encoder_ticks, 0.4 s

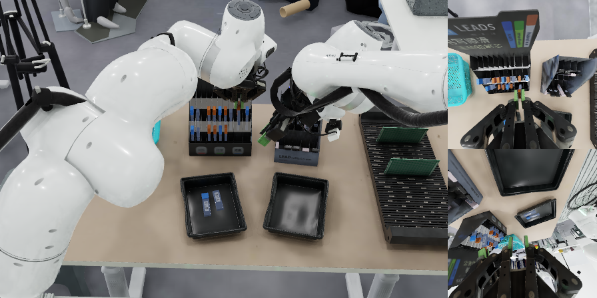R joints 28 2 4 -120 37 136 113, 500 -20 182, 6 52 -85, -97 23 8, 25. L joints -62 26 35 -92 -5 130 -31, 644 44 168, 34 1 -94, 2 -100 0, 6. Camera -405 53 968, 74 2 -68, 3 -100 0
2365,2065,2088,683,2471,3595,3336,25,1342,2348,2448,1005,1996,3525,1701,6

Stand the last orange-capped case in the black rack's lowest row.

2364,2065,2088,683,2471,3594,3335,26,1346,2358,2443,1005,1993,3536,1700,0
